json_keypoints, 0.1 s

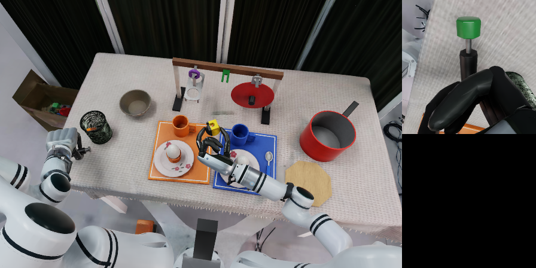R 379 19 163, 98 10 -17, -12 99 -10, 43, tips -24 96 120, -41 131 137, -37 79 86, -44 88 62, -63 86 55. L 287 440 61, 7 -22 -97, 89 46 -4, 19, tips 4 95 111, 24 113 139, 24 83 82, 40 84 70, 57 81 61. Camera 5 1 834, 47 7 -88, 15 -99 0
{"right": {"points": [260.9, 6.7, 182.9, 382.3, -12.3, 166.2, 374.9, 49.7, 159.7], "thumb": [-24.4, 96.2, 120.1], "index": [-40.7, 130.9, 136.7], "middle": [-36.9, 78.9, 86.1], "ring": [-44.1, 87.6, 61.9], "little": [-63.3, 85.8, 54.7]}, "left": {"points": [278.7, 466.5, 177.9, 304.2, 448.8, 60.4, 270.0, 431.1, 62.0], "thumb": [4.1, 94.8, 110.9], "index": [24.5, 113.0, 139.2], "middle": [24.2, 83.2, 81.8], "ring": [39.9, 83.9, 69.8], "little": [57.1, 81.4, 60.7]}}

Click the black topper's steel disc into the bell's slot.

{"right": {"points": [257.3, 8.3, 179.9, 377.1, 11.2, 168.0, 374.6, 30.8, 164.8], "thumb": [-24.5, 95.8, 120.6], "index": [-40.7, 130.8, 136.7], "ring": [-44.2, 87.6, 62.0], "little": [-63.3, 85.8, 54.8]}, "left": {"points": [284.4, 470.7, 205.1, 294.6, 449.3, 87.0, 276.5, 440.8, 88.7], "thumb": [4.1, 94.8, 111.0], "index": [24.4, 112.8, 139.2], "middle": [24.1, 83.2, 81.6], "ring": [39.9, 83.9, 69.9]}}
